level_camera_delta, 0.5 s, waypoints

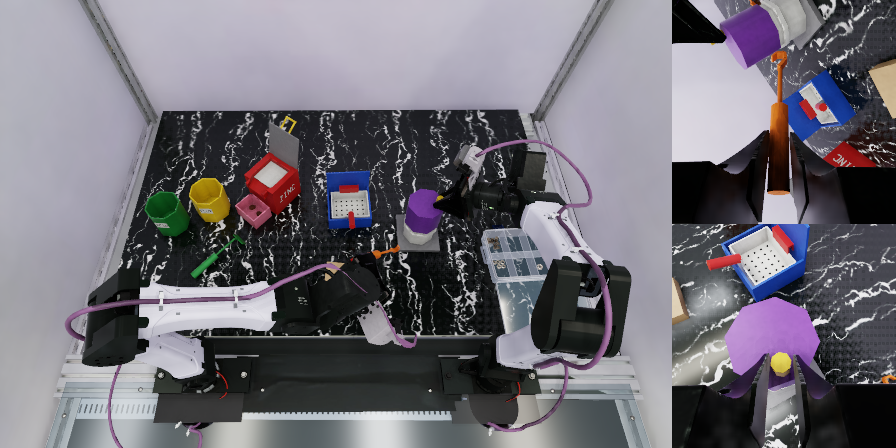R 228 795 525, -81 39 44, 48 2 88, 15. L 58 761 359, 58 59 56, -56 79 -25, 16. Camera 952, -1 86 51, 100 1 0

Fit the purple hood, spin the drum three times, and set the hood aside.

R500506502498499501485 L500500500500500500484
